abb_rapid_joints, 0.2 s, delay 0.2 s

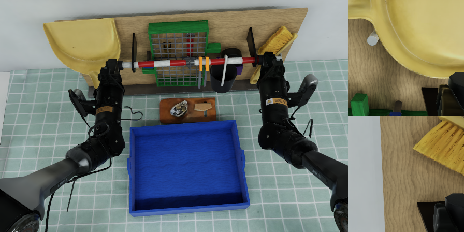R joints 20 97 -47 34 -45 66, 471 -222 239, 99 -5 -9, -9 0 -100, 24. L joints -32 97 -50 -45 -47 -59, 461 169 241, 100 3 -9, 9 -1 100, 24. Camera 12 -9 858, 45 3 -89, 0 -100 -4
T_ROB_R: MoveAbsJ [19.5,96.8,-47.4,34.5,-45.4,66.5], vmax, fine, tool0;
T_ROB_R: g_MoveTo 23.9;
T_ROB_L: MoveAbsJ [-31.5,97.3,-49.9,-44.8,-47.5,-58.9], vmax, fine, tool0;
T_ROB_L: g_MoveTo 23.7;

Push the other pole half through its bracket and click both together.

T_ROB_R: MoveAbsJ [20.8,97.0,-47.7,34.9,-45.5,65.7], vmax, fine, tool0;
T_ROB_R: g_MoveTo 0.0;
T_ROB_L: MoveAbsJ [-34.6,98.6,-51.5,-47.1,-48.3,-57.6], vmax, fine, tool0;
T_ROB_L: g_MoveTo 0.5;
